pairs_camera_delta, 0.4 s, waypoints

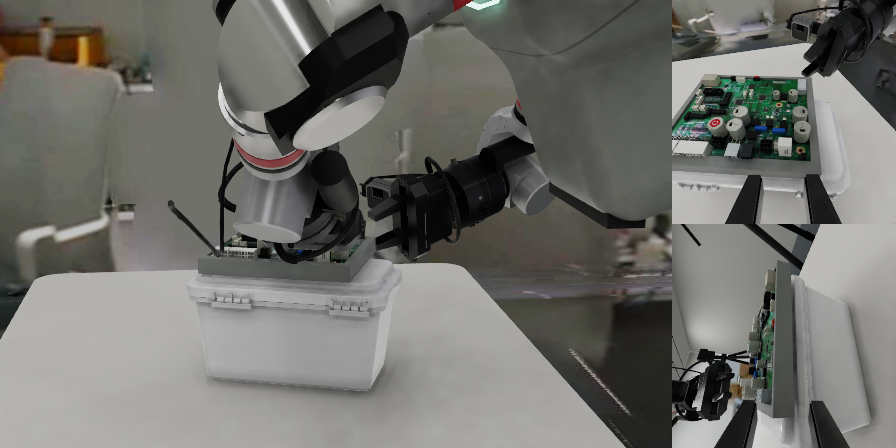R 60 7 1505, -81 36 -46, 8 85 53, 37. L -24 14 1290, 14 14 98, 99 3 -15, 28. Camera 492, 0 -98 -21

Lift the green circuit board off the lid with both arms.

R: position x=-39 y=+16 z=-22 rotation rx=+0.1 ry=-0.1 rz=+0.0 grip=-1 | L: position x=+9 y=+7 z=+50 rotation rx=+0.0 ry=+0.0 rz=+0.0 grip=-1
